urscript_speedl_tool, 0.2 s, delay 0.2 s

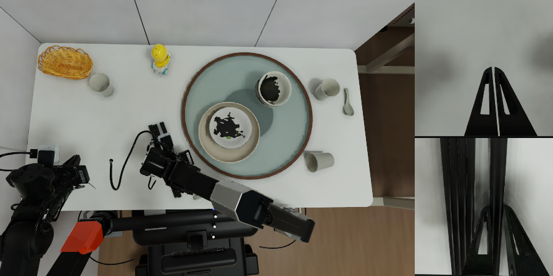R -69 839 76, -13 92 36, 93 -1 37, 11. L -327 688 59, 0 72 70, 100 0 1, 3. Camera 853, 5 98 17, 100 -5 0

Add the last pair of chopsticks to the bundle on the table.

speedl(in_tool([-0.002, -0.002, -0.001, 0.00, -0.01, -0.02]), a=5) # right
rq_move(186) # right
speedl(in_tool([0.000, 0.000, 0.000, 0.00, 0.00, 0.00]), a=5) # left
rq_move(247) # left
